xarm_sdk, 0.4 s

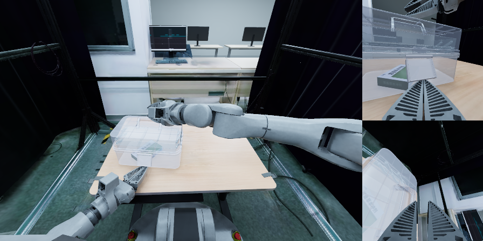R 468 166 237, 67 66 -34, 49 -4 87, 26. L 316 179 33, 86 -49 -12, -49 -87 6, 0. Base. Camera -126 23 574, 84 0 -54, 0 -100 1
right.set_servo_cartesian([467.6, 166.0, 237.0, 111.4, -20.5, 126.8])
right.set_gripper_position(183)
left.set_servo_cartesian([315.6, 178.6, 32.6, 152.2, -82.3, -1.8])
left.set_gripper_position(0)
base.move(0.0, 0.0, 0.0)

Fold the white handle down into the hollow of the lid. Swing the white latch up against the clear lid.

right.set_servo_cartesian([486.4, 164.7, 222.2, 112.4, -21.8, 126.4])
right.set_gripper_position(179)
left.set_servo_cartesian([308.9, 180.1, 49.2, 151.9, -82.6, -1.4])
base.move(-0.2, -0.2, 0.0)
